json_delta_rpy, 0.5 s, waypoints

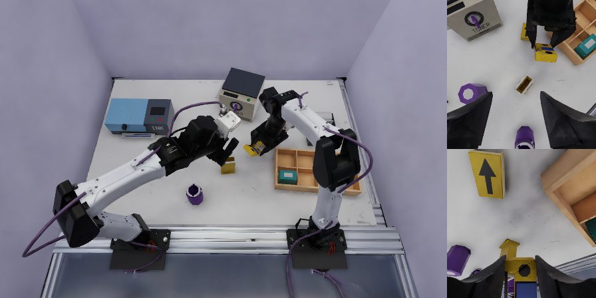R 310 -114 99, -3 12 -99, -77 -63 -6, 45. L 260 21 217, 60 -54 -59, -71 -71 -7, 73. Camera -150 10 957, 47 1 -88, 0 -100 -1

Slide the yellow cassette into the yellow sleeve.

{"right": {"position": {"x": -4.6, "y": 2.6, "z": 12.1}, "rotation": {"roll": 1.3, "pitch": -0.3, "yaw": 0.3}, "grip": 0.00}, "left": {"position": {"x": -15.0, "y": -59.3, "z": 5.6}, "rotation": {"roll": 0.5, "pitch": 0.2, "yaw": -4.3}, "grip": 0.86}}
